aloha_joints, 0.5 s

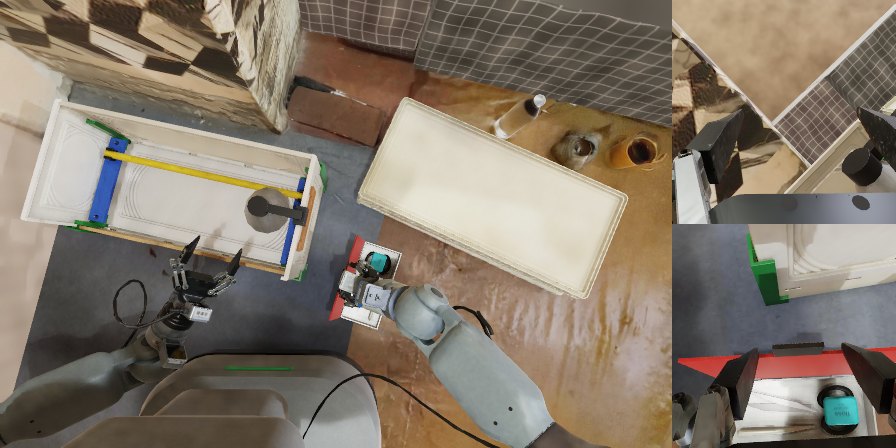R joints -76 20 -5 113 17 -20 -28, 249 -203 180, 17 47 -87, 95 -32 1, 67. L joints 68 -38 36 -109 30 -10 -55, 327 37 415, 79 -55 27, -26 -70 -67, 89. Camera 303 -199 1137, 9 2 -100, 0 -100 -2
[1.187, -0.666, 0.629, -1.895, 0.517, -0.173, -0.964, 0.87, -1.334, 0.357, -0.083, 1.970, 0.304, -0.350, -0.486, 0.67]

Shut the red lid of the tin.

[1.187, -0.666, 0.629, -1.895, 0.517, -0.173, -0.964, 0.87, -1.303, 0.414, -0.113, 1.931, 0.264, -0.363, -0.503, 0.67]
